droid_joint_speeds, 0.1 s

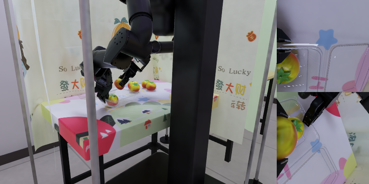R joints -20 -29 71 -111 -42 43 -7, 266 107 110, 20 68 -70, 90 -41 -15, 74. L joints 36 22 9 -118 61 58 16, 245 227 47, 39 -32 -86, 14 -90 40, 12. Camera -656 837 404, 69 -67 -28, -69 -72 0

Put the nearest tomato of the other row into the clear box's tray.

[-0.76, 0.25, 0.70, 0.26, 0.47, 0.26, 0.82, 0.37, 0.00, 0.00, 0.00, 0.00, 0.00, 0.00, 0.00, 0.95]
